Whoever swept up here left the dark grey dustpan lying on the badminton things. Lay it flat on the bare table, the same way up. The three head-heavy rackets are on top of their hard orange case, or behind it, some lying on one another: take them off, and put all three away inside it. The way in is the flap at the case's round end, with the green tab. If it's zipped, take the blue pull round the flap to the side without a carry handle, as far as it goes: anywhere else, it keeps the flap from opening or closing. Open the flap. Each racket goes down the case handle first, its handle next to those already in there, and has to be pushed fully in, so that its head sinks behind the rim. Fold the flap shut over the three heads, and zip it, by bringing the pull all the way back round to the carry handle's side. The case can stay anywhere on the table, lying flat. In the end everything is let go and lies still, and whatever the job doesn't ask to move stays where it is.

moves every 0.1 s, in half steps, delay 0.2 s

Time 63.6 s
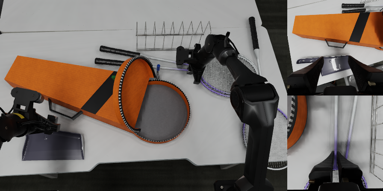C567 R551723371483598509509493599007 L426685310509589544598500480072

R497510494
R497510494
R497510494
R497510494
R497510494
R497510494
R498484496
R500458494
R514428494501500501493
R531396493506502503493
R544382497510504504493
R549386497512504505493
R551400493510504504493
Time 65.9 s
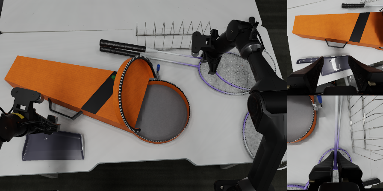C567 R560698370479596517512486598007 L426685310509589544598500480072

hold
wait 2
R525500482499504501493
R548500463497508503493
R565500454496512502493
R569500455499514501493
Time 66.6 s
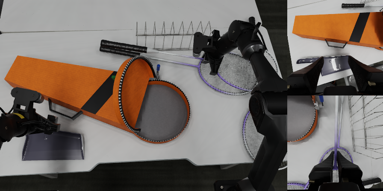C567 R563698367479597514514488598007 L426685310509589544598500480072

R569500458501514501493
R566500458501514501493
R568500459501514501493
R569500458500514500493
R566500458500514500493
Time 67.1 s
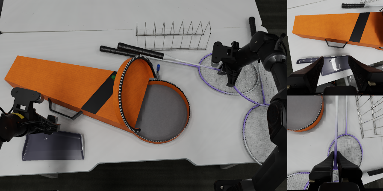C567 R577698355479597513523492597007 L426685310509589544598500480072

R566502455499514501493
R566502452500514503493
R566502452500514503493
R560504447500512500493
R556504443501512499493
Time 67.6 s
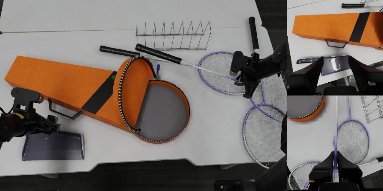C567 R591698344479597513533495594007 L426685310509589544598500480072

R552506439503510500493
R549506436503512500493
R546506433504512498493
R543506433504512498493
R543506433504510498493
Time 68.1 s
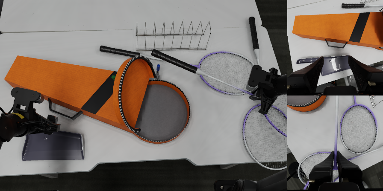C567 R601698329479597514540496591007 L426685310509589544598500480072

R543506433501510499493
R531506431500506494493
R522506430498502490493
R499502431494488480493
R483502433488478469493
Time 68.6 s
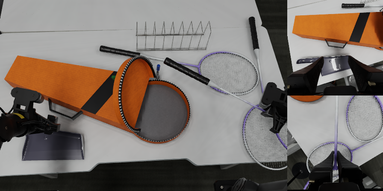C567 R608698314481597516546495589007 L426685310509589544598500480072

R470502442487478466493
R464506450486482468493
R462510462491492472493
R459512470492496476493
R454518485497500483493
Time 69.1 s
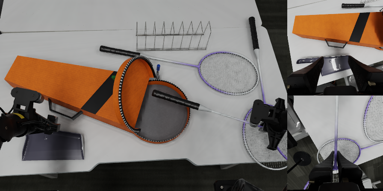C567 R601698302497600506532495594007 L426685310509589544598500480072

R447522495498500487493
R440526512503502497493
R433530525504502501493
R430530534506502505493
R425530537504502507493
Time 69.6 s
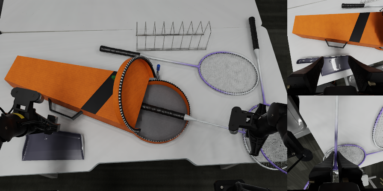C567 R589701300504600505531494595007 L426685310509589544598500480072

R421530535503502508493
R419528534503502508493
R418524536504504507493
R415520538504504507493
R417516543506504505493
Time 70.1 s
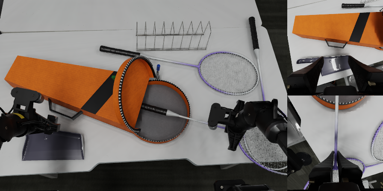C567 R574707305499600506530495595007 L426685310509589544598500480072

R414512546504502504493
R412510544
R414510543
R414510543504502501493
R414510543
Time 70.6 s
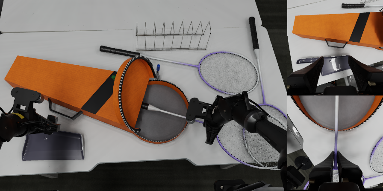C567 R557709311497600506531495595007 L426685310509589544598500480072

R415510544506502503493
R414512543
R412514541
R414514540
R414514540504500504493
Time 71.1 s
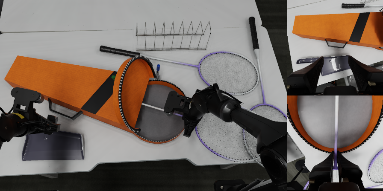C567 R540711317496600507533494594007 L426685310509589544598500480072

R419514537
R428516531
R440514523
R451512517501500501493
R461512516
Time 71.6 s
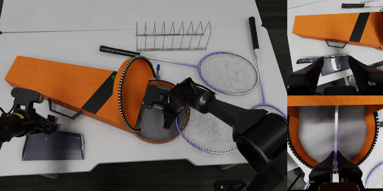C567 R525713324494599510533493594007 L426685310509589544598500480072

R466510513
R476508508
R480508506
R480508506
R479508508500500500493
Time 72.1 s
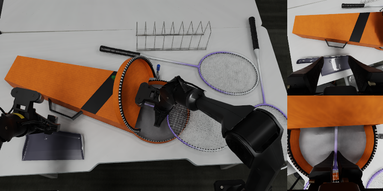C567 R519715326493599510533493594007 L426685310509589544598500480072

R478508509
R478508509
R480508506
R486506503
R490504502
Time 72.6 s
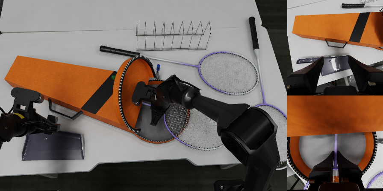C567 R516715327493599510533493594007 L426685310509589544598500480072

R493504502
R493504502
R494504503
R499504501
R499502501
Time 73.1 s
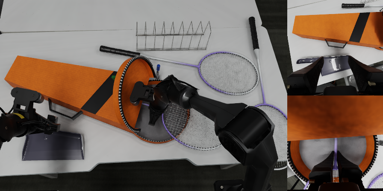C567 R515716327493599510533493594007 L426685310509589544598500480072

hold
hold
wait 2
R501500501501500501523
R501500501501500501523
R501500499500500500517
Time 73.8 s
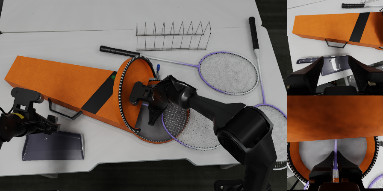C567 R515716327493599510533493594012 L426685310509589544598500480072

hold
hold
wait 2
R521458492
R542414484
R563414477
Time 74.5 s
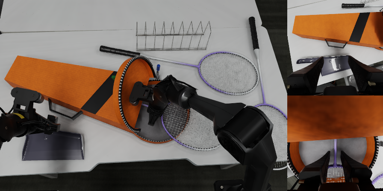C567 R515715327493599510533493594029 L426685310509589544598500480072

R578436472
R560474477
R561494475494500497500
R567500472493500499500
R578502469491500497500
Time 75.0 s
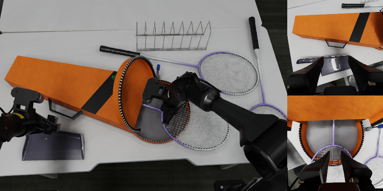C567 R527702324493599511532492594029 L426685310509589544598500480072

R581502466493500499500
R581502466493500499500
R579500465
R581500466496500499500
R581500466496500499500
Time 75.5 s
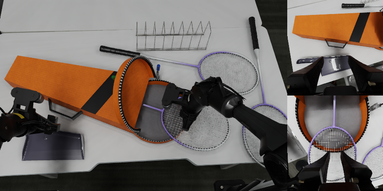C567 R544702318495600507532495595029 L426685310509589544598500480072

R579502467493502499500
R579502467493502499500
R579502465493500499500
R578502463493500499500
R579502462493500499500
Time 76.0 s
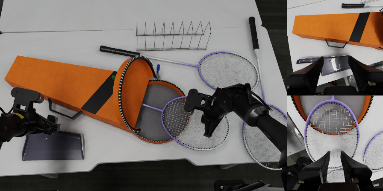C567 R561701312497600506533496594029 L426685310509589544598500480072

R579504462494500500500
R578504463494500500500
R575504463493498502500
R575502463492498500500
R567516466493498502500
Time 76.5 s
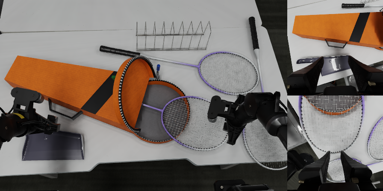C567 R578701306499600503534497594029 L426685310509589544598500480072

R557530468494500500500
R535550478
R517562491
R489558506
R467548515
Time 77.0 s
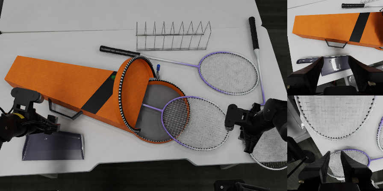C567 R589707300499600499533501594029 L426685310509589544598500480072

R441530525
R425516528
R423510527
R422504534
R419502540
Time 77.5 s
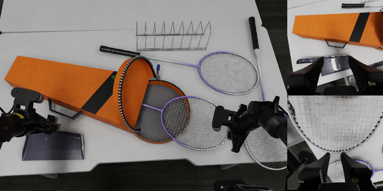C567 R578713303499600499532502595029 L426685310509589544598500480072

R421502538
R419502537
R416502537
R421502535
R426502532
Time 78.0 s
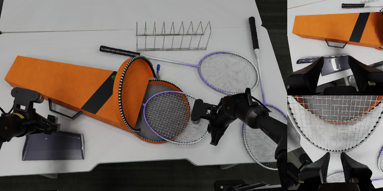C567 R562713310499600499533501595029 L426685310509589544598500480072

R430502528
R436502525
R440502521
R452502516
R462502514
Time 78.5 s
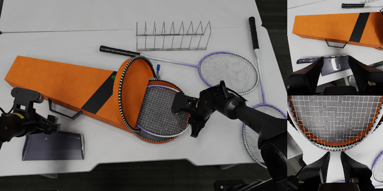C567 R548713316499600501533500594029 L426685310509589544598500480072

R468502511
R469502510
R473508508
R479516508
R500470500500504506500
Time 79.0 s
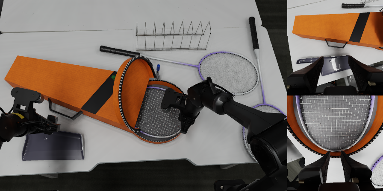C567 R541713318499600501533500594029 L426685310509589544598500480072

R518418495505510513500
R531378490506512517500
R536364485505514521500
R524408486501510514500
R510452493500504508500
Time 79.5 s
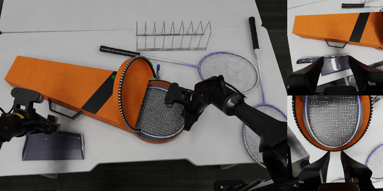C567 R545698317492600505539499592029 L426685310509589544598500480072

R500486497
R497496500
R497496500
R496496502
R497496500
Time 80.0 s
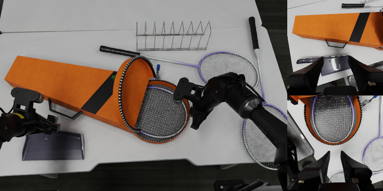C567 R546693316490599505540500592029 L426685310509589544598500480072

R497498503
R499498501
hold
hold
hold
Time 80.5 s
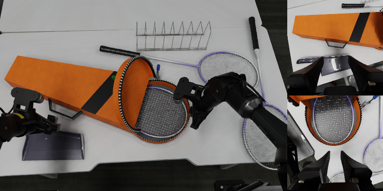C567 R546692316489599505540500591029 L426685310509589544598500480072

R505504530501498501496
R511508559504494501500
R516514577506492500500
R516520583507490498500
R517522587507490498500
R516522589508490500500
R516522589508490500500
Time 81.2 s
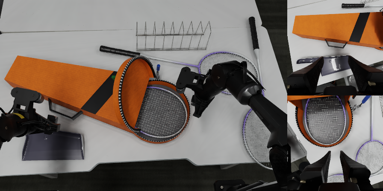C567 R549694330488599507536498593026 L426685310509589544598500480072

R515522590508490500500
R514520587508490500500
R516520589508492500500
R516522589508492500500
R516522586508490500500
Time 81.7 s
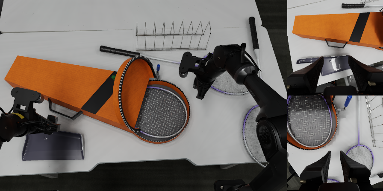C567 R552697348487599512530493595026 L426685310509589544598500480072

R514522582506490500500
R514522573506492500500
R512520560503492500500
R510518545500494500500
R507516531
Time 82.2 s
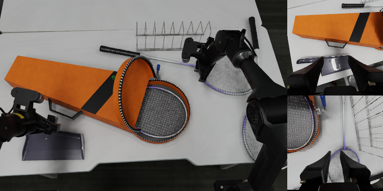C567 R555700366486597518524486596026 L426685310509589544598500480072

R504514525499496499500
R502514521
R504514520500496500500
R505514515
R506512514
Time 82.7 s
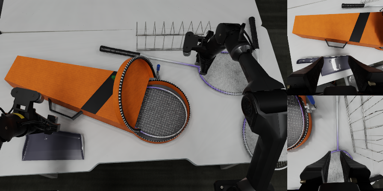C567 R556702372486597519522485596026 L426685310509589544598500480072

R503512514
R502512513499498499500
R500512508
R500510503
R501510499
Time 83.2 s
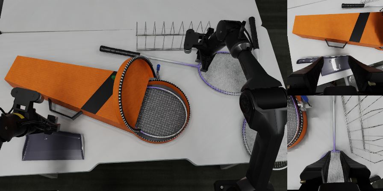C567 R557702376486597520521484596026 L426685310509589544598500480072

R501510499
R501510499
R501510496
R501508496
R501506499
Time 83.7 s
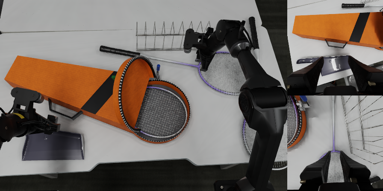C567 R557703376486597519520484597026 L426685310509589544598500480072

R500504497
R501504499
hold
hold
R493528504497498500500
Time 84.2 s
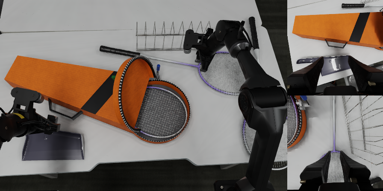C567 R557703376486597518520485597026 L426685310509589544598500480072

R486556509493498502500
R482572511493498502500
R483554509
R482540513500498503500
R479530519
R479530519503498506500
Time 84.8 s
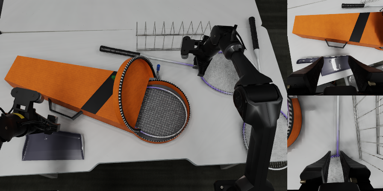C567 R557716375486598511520492598026 L426685310509589544598500480072

R481520515
R482514513
R484512515
R485512516504500501500
R486506515
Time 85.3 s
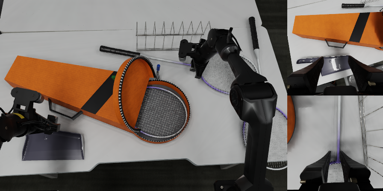C567 R555721376485598510519493598026 L426685310509589544598500480072

R485506513
R486510509
R486514509
R486518509
R486516509
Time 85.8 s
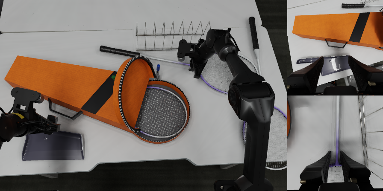C567 R554723377485598510519493598026 L426685310509589544598500480072

R488516508
R487516505500500503474
R489516503500500503474
R490516505500500503488
R492516503500500500493
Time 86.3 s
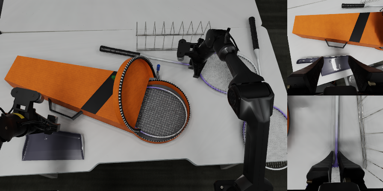C567 R554723378485598511519492598007 L426685310509589544598500480072

R493516502500500500493
R492516500499500501493
R493514499
R493514499
R493514499
